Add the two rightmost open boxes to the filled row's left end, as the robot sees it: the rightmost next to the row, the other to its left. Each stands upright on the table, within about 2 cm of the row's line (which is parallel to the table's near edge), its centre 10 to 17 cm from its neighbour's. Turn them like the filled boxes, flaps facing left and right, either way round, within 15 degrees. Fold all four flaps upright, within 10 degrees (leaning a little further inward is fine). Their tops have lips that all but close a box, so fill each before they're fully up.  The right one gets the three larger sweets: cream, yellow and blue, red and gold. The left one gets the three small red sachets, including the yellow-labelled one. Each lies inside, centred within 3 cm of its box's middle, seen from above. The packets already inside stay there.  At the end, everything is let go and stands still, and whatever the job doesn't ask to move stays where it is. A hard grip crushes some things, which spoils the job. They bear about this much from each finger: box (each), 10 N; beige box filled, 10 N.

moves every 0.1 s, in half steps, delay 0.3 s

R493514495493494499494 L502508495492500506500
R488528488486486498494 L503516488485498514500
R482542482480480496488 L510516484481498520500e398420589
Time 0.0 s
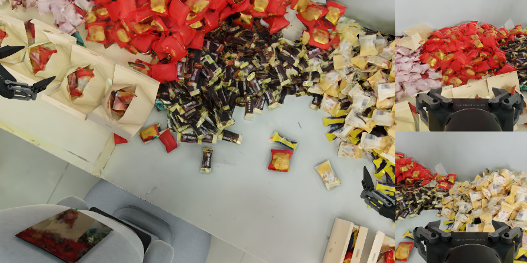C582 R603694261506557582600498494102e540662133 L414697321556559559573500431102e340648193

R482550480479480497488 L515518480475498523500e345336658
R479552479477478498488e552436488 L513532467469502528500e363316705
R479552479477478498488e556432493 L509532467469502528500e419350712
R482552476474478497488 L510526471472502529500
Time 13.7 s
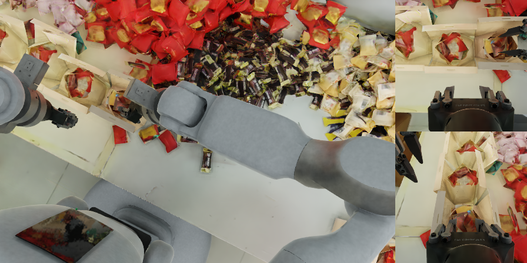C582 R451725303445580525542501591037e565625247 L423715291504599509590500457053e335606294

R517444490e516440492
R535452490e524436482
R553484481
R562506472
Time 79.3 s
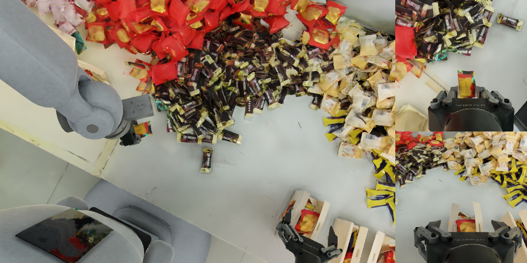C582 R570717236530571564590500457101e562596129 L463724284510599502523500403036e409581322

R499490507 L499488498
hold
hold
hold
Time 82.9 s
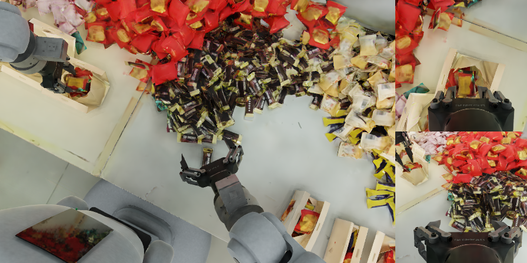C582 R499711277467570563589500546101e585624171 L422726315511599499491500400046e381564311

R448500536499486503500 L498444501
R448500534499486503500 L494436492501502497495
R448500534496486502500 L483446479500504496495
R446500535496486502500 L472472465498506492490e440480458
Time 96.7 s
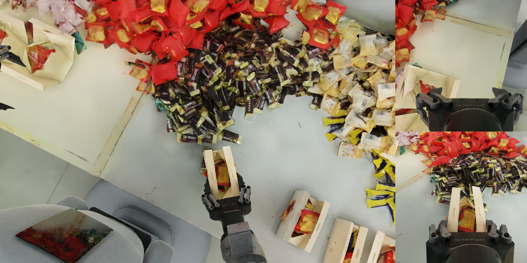C582 R519719254495570571600499509065e581614154 L398708306525597495482500402102e361548286

R543498469500540504500
R542496471502538504500
R539498475501538502500
R537502476501538502500
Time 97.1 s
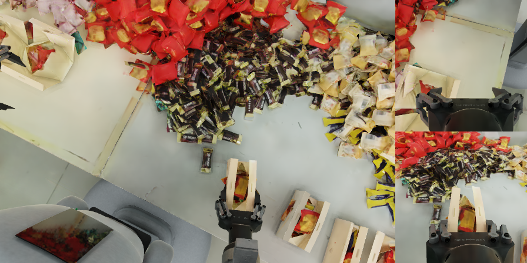C582 R530719248516570570598499479065e580614154 L398708306525597495482500402102e361548286

R520518486502524504500e502530514
R511536490499510503500e501530511
R508536498
R502528504
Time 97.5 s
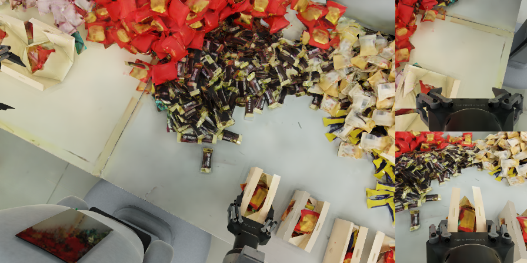C582 R537721243529570565592500460065e581618156 L398708306525597495482500402102e361548286

R499520507
R500518504
R500508504503502501518
R502502504503502501518
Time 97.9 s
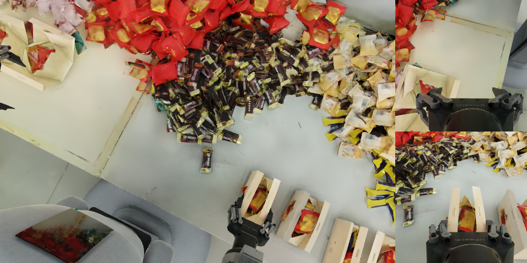C582 R538728242530571564591499459065e581622159 L398708306525597495482500402102e361548286

R500498504500500500513
R498496505
R498496505
R498494505
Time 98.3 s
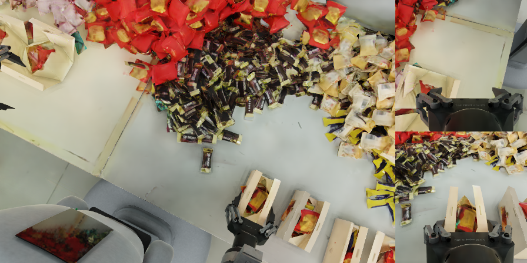C582 R538729242530570564591499458082e582624160 L398708306525597495482500402102e361548286

R498496505
R503476512503500501519
R507458519502500499519
R514452524500500500514
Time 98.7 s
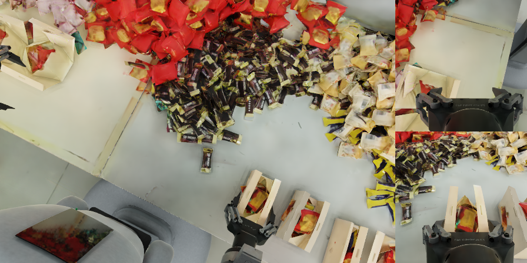C582 R538728243530570565591500458085e581622159 L398708306525597495482500402102e361548286

R514458529
R516462528
R510470522
R507480514
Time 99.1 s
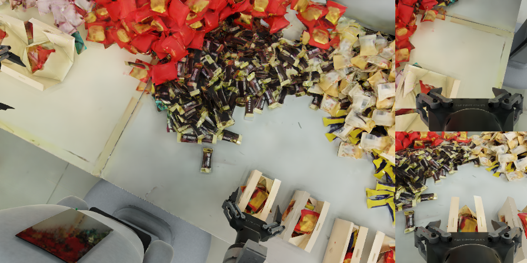C582 R540721247529571564591500458101e581618156 L398708306525597495482500402102e361548286

R505486511
R505488511
R505488511
R506488508
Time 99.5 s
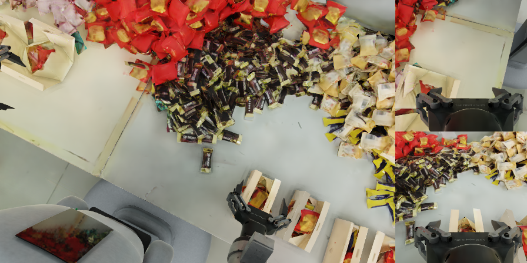C582 R541717250529570565591500458101e581616155 L398708306525597495482500402102e361548286

R506488508
R506490508
R504490509
R503492505
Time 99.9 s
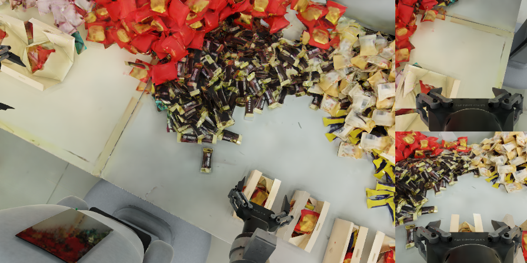C582 R542715252529570565591500458101e580615154 L398708306525597495482500402102e361548286

R501496502
hold
hold
hold
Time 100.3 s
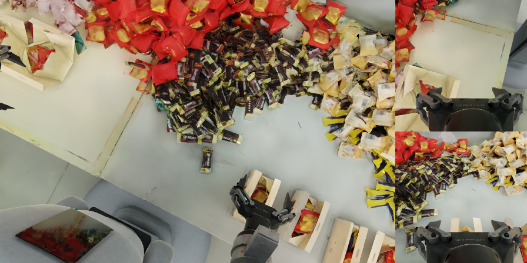C582 R542714253529570565591500458101e580615154 L398708306525597495482500402102e361548286

hold
hold
hold
hold
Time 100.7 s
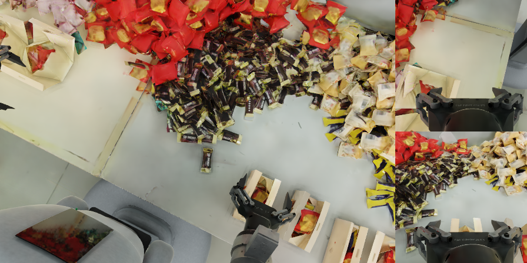C582 R542714253529570565591500458101e580614154 L398708306525597495482500402102e361548286

hold
hold
hold
hold
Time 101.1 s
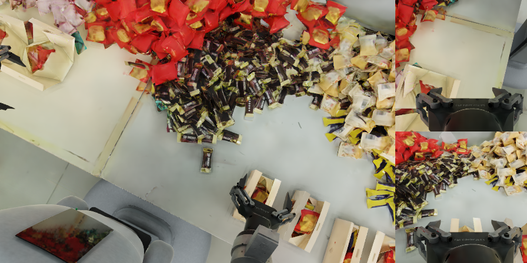C582 R542714253530570565591500458101e580614154 L398708306525597495482500402102e361548286

hold
hold
hold
hold
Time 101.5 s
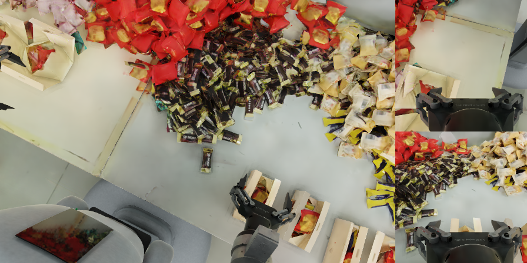C582 R543714253530570565591500458101e580614154 L398708306525597495482500402102e361548286

done
